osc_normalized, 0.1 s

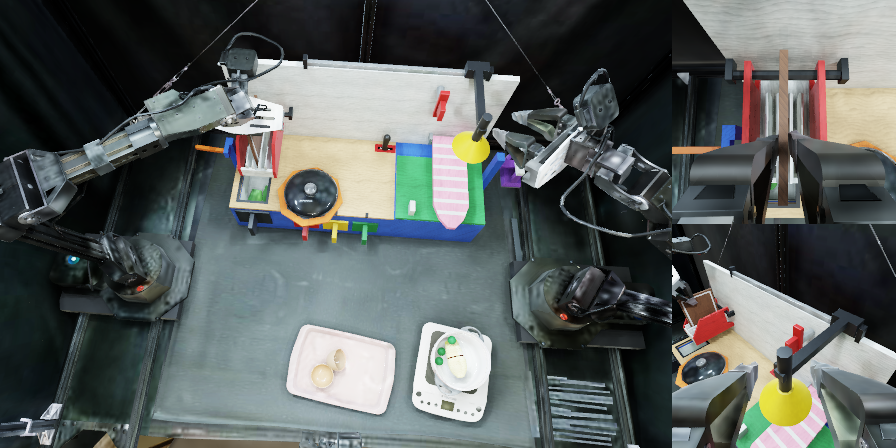R 197 -235 416, 67 67 -31, 70 -71 -2, 40. L 266 221 266, 48 0 -88, -1 -100 -1, 6. Camera -230 26 990, 38 1 -93, 6 -100 1

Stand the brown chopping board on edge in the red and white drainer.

[0.000, 0.000, 0.000, -0.003, -0.005, 0.002, -0.31, 0.000, 0.000, 0.000, 0.000, 0.000, 0.000, 1.00]
